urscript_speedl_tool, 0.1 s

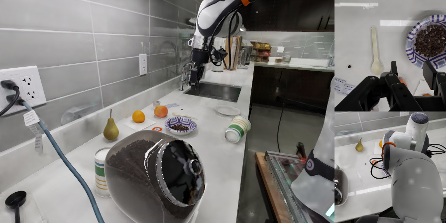R 135 205 774, -9 100 4, -43 0 -90, 41. Camera 400, 1 40 92, 100 -3 0

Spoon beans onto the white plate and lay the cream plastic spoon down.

speedl(in_tool([-0.017, -0.077, 0.100, 0.04, -0.01, -0.03]), a=5)
rq_move(148)
